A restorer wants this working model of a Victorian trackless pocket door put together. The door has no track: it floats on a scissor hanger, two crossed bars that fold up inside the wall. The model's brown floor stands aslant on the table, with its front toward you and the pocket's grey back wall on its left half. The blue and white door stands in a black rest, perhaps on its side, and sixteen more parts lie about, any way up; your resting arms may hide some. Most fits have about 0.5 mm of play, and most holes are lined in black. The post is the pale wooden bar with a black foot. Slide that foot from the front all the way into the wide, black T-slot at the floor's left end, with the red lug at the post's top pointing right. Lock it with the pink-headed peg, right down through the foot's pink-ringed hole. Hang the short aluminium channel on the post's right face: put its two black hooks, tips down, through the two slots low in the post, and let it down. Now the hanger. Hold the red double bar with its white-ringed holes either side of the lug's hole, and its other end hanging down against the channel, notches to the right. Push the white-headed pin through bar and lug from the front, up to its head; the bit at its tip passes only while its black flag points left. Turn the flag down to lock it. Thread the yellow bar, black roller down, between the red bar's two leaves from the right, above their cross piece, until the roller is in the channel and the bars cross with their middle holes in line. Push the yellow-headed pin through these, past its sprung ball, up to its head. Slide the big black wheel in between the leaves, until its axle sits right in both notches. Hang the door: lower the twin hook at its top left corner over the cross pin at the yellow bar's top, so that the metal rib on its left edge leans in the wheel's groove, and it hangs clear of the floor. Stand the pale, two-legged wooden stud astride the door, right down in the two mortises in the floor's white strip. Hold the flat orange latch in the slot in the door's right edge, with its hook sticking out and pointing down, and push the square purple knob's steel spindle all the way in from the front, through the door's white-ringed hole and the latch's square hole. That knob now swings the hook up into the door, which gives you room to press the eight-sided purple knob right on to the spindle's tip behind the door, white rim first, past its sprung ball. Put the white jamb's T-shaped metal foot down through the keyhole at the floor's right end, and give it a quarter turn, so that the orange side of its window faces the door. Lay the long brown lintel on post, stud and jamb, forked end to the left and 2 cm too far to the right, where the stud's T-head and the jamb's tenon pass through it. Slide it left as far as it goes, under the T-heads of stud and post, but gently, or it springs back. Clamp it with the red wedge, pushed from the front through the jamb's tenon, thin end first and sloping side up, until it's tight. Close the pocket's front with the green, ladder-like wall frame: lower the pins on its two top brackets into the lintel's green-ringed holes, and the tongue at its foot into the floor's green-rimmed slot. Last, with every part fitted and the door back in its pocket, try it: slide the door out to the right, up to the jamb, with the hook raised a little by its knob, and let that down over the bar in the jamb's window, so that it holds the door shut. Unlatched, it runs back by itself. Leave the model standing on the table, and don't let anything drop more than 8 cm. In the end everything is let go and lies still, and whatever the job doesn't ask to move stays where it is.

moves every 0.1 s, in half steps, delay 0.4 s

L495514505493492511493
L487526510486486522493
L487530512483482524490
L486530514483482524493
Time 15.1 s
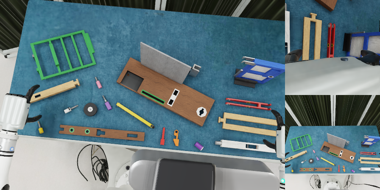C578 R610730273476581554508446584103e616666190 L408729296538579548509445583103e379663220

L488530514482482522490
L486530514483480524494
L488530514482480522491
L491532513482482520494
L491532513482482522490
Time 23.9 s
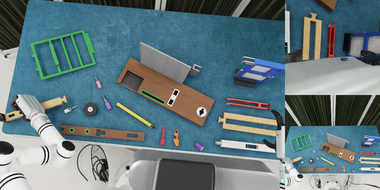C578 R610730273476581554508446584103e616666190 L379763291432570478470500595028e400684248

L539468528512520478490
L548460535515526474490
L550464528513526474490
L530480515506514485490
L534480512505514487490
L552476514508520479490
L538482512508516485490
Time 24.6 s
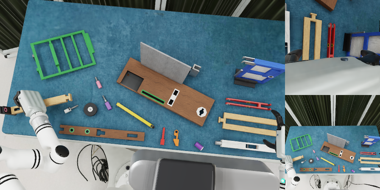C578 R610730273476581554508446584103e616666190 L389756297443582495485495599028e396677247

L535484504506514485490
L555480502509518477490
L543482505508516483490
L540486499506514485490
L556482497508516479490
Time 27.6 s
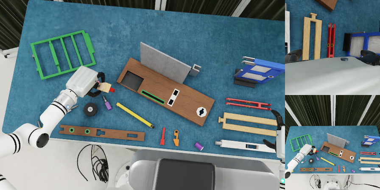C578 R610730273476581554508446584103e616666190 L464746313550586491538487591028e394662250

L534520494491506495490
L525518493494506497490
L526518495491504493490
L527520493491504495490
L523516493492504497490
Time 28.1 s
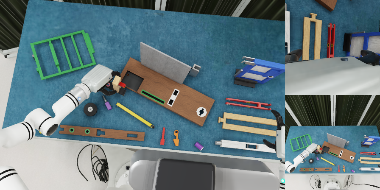C578 R610730273476581554508446584103e616666190 L477751313558579478544493590028e401668255

L518512496494504497490
L514512496496502496490
L514512496496502496490
L513512494494502497490
L514510496496502498490
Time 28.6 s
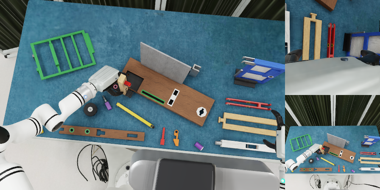C578 R610730273476581554508446584103e616666190 L482754313561574471546497589028e405671258

L510508497
L506506497
L500504498
L500504498
L500504498
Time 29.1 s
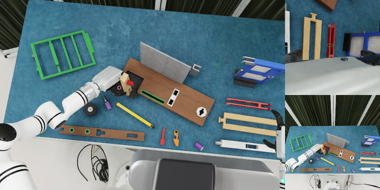C578 R610730273476581554508446584103e616666190 L485755312563571468546499589028e408673259

L500504498
L500504498
L500504498
L500504498
hold
hold
hold
L498506496498502500490
L495508495496504500490
L499506494
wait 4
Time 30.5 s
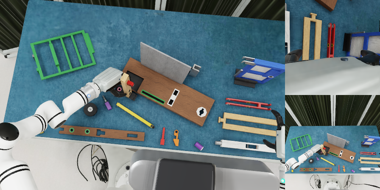C578 R610730273476581554508446584103e616666190 L485757311562571466548501588028e409673260

L502496502
L504494504
L504496504
hold
L503498508
L506498513
L505498511
L505500507
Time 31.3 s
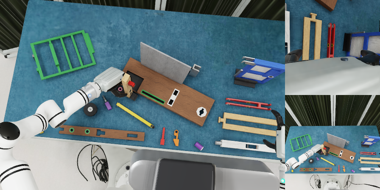C578 R610730273476581554508446584103e616666190 L486757311561571465548501588028e409673260

L505502511
L505500511
L504498504
L502498500
hold
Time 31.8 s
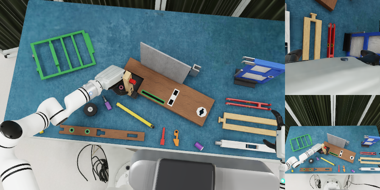C578 R610730273476581554508446584103e616666190 L487757314562571466548501588028e411673261

hold
L505498505
L509498511
L507500507
L507498507
L509498509
L507498507
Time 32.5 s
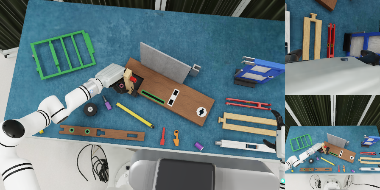C578 R610730273476581554508446584103e616666190 L487757316562571466548501588028e412673262

L504498504
hold
hold
hold
hold
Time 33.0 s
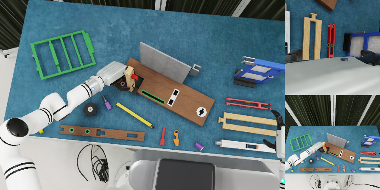C578 R610730273476581554508446584103e616666190 L488757317561571466548501588028e414673263

hold
L502498500500502498514
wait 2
L502500498500500500493
L498504498500498502492
L496504500
L494502503
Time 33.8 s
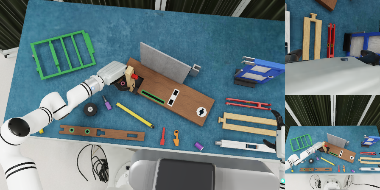C578 R610730273476581554508446584103e616666190 L489756318562570465549500587029e415673263

L494502503
L494504503
L492502503500500500511
L492502503500500500511
L492500503500500502514
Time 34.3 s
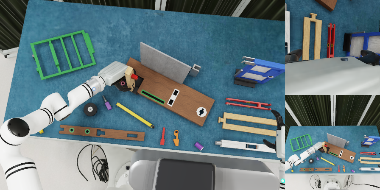C578 R610730273476581554508446584103e616666190 L490756317562570465549500587028e414673263

L492500503500498502514
L483492508500498502509
L475484511
L472480515
L475480511
L483490508
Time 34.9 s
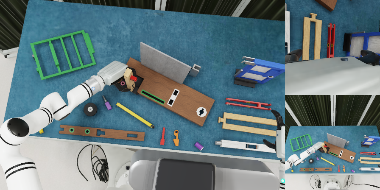C578 R610730273476581554508446584103e616666190 L489755318563570465548500588039e414672263

L488500503
L494504501
L494504501
L494504501
L494504501
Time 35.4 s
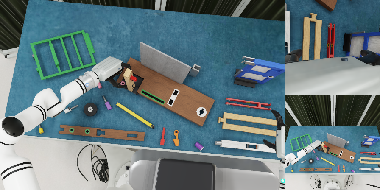C578 R610730273476581554508446584103e616666190 L485751320563570466548500588039e413669263

L494504501
L494504501
L494502501
L496502500
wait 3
L478512505510490499508
L459520509522478495508
L466534502524470495512
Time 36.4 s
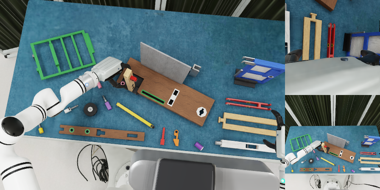C578 R610730273476581554508446584103e616666190 L484751320562571466548500588039e411671261

L486540498524472499510
L513538492514478496509
L521530493508484497506
L526522495506488499500
L520518498504490498500
L518514498504492498500
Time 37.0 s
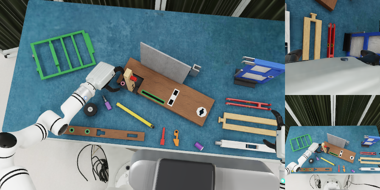C578 R610730273476581554508446584103e616666190 L479760320563577493532482593051e406684253

L512512501504494500500
L510508501504496500500
L508510501504496500500
L508510501504494500500
L510510499
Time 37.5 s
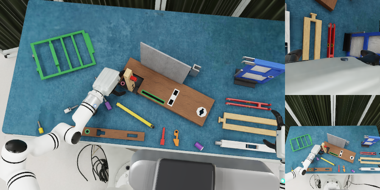C578 R610730273476581554508446584103e616666190 L483765319563577501526478594053e409693249

L506504499
hold
hold
hold
hold
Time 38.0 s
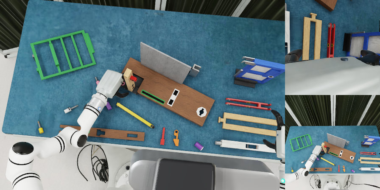C578 R610730273476581554508446584103e616666190 L486768318563578504524476594053e412697248

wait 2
L505500511
L511500521
L517498524
L519500522
L519500522
L519500522
L519498522
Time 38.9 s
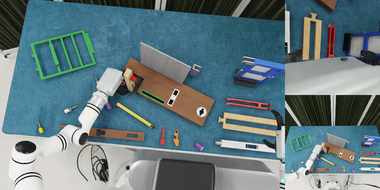C578 R610730273476581554508446584103e616666190 L486768322563578505523475594053e414698249

L516500520
L512500513
L511500511
L511500511
L512500513
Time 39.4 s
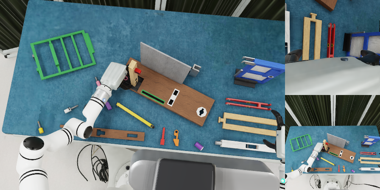C578 R610730273476581554508446584103e616666190 L490768328563577505523475594053e419698252

L509500507
L509500505
L509500505
L509500507
L509500507
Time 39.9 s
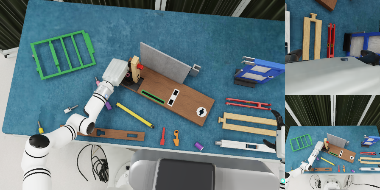C578 R610730273476581554508446584103e616666190 L491768331563578505523475594053e422698253

L506500503
L506500499
L506500499
L506500499
L506500499
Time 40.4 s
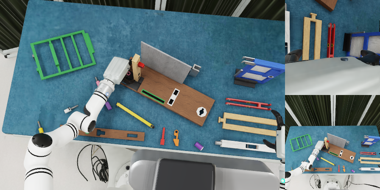C578 R610730273476581554508446584103e616666190 L492768333563578505523475594054e424698254

L504500500
L504500500
L506500499
L506500499
L504500500
L504500500
L504500500
L504500500
L489496477502502504500
L475494457505504507500
L464488466510506515496
L460484485515510526500
L465482492518512530500
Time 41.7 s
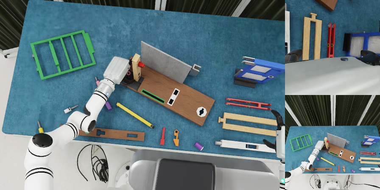C578 R610730273476581554508446584103e616666190 L492768331562579505525475594054e422697254

L465486492518512530500
L467488492517512528494
L469490492517514528494
L469494492518514530495
L469496492520514530500
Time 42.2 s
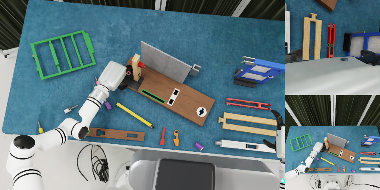C578 R610730273476581554508446584103e616666190 L484764326544589512539469587054e412692252

L469498490517514528495
L469500490518514530500
L471502491518514530500
L471504489518514530500
L469508490518514530494
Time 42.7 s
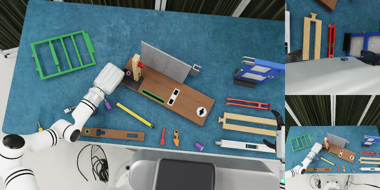C578 R610730273476581554508446584103e616666190 L476762324521595524557468576045e407687253

L471510489518514530494
L471512489520514530500
L471514489517514528500
L469518490518514530500
L469518492518514532500
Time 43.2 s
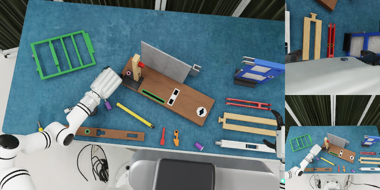C578 R610730273476581554508446584103e616666190 L468764322498592539574475563036e405684252

L473520489515512528500
L477520491513510523500
L483518490510510517500
L487514493510508515500
L489512493508506513500
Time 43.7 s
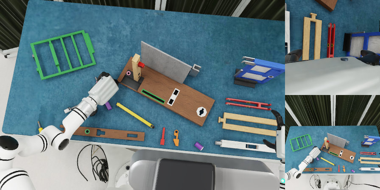C578 R610730273476581554508446584103e616666190 L460767321480581555586487550036e404685251

L491512493505506511500
L489512495505506511500
L489512495505506509500
L491510495505504507500
L497506494503502506500
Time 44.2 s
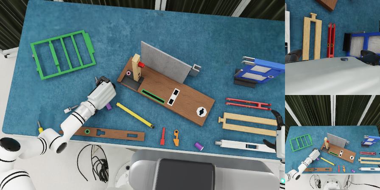C578 R610730273476581554508446584103e616666190 L457770319473573562590495544036e404687250

L502504496
L502504496
hold
hold
L496512504
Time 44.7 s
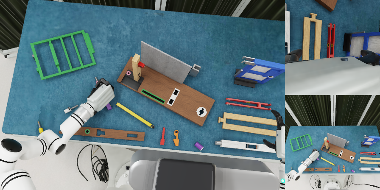C578 R610730273476581554508446584103e616666190 L455772319471569566591499542036e405688250

L493520511
L495518511
L501510506
L500508504
L499510506
L499512508498502500500
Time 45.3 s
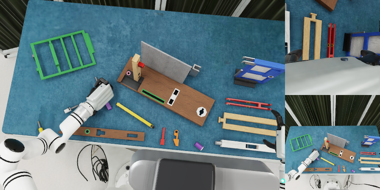C578 R610730273476581554508446584103e616666190 L453775321470570565591499542036e406689250

L501508506
L502506504500502500487
L502506502500502500487
L502504502500502500491
hold
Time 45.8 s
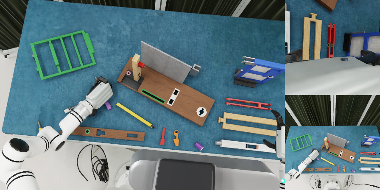C578 R610730273476581554508446584103e616666190 L453777323471570565591499542036e408691250

L502502500500500500483
L504502498500500500485
L502500500500500500492
L502500500498500500492
L502500498498500500492
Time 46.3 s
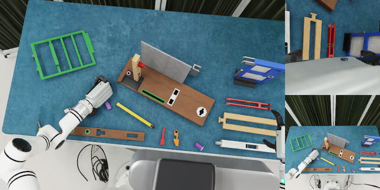C578 R610730273476581554508446584103e616666190 L452778323471570565591499542014e409692250

hold
hold
hold
hold
L500486502
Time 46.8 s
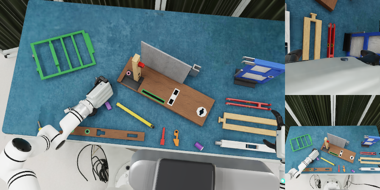C578 R610730273476581554508446584103e616666190 L453778323471570565591499542014e408691250

L500470502
L498460504
L496460502
L498476502
L498490504
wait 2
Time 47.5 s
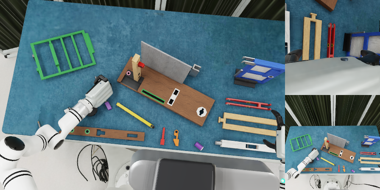C578 R610730273476581554508446584103e616666190 L453771323471571565591499542014e406687251

hold
L506488501493498489492
L508476503483494476492
L511470507483492474492
L511472509483492474492
L517478506479492472492
L515478508481490474492
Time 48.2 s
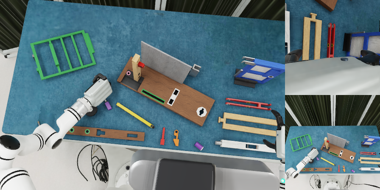C578 R610730273476581554508446584103e616666190 L454769323476577559589494544014e404683252

L521482508481490476492
L521486508481490474492
L522486512481490474492
L520488514481490476492
L522488514481490474492
